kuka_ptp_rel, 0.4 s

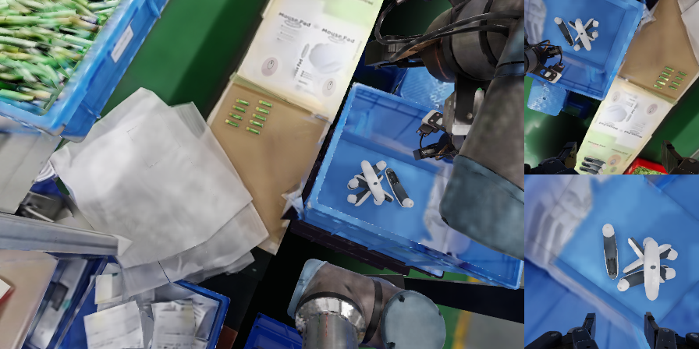R joints 110 -70 132 -163 -92 6, 406 42 72, 19 3 -98, -25 97 -2, 54. L joints 71 -126 111 -104 -82 -16, 381 292 523, 50 -2 -87, 1 100 -2, 88. Camera 103 494 903, 27 1 -96, 1 -100 -1

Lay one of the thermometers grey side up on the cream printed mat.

R: PTP_REL {A1 4.80, A2 14.78, A3 -9.31, A4 -3.06, A5 0.40, A6 2.50}
R: GRIP(53.6)
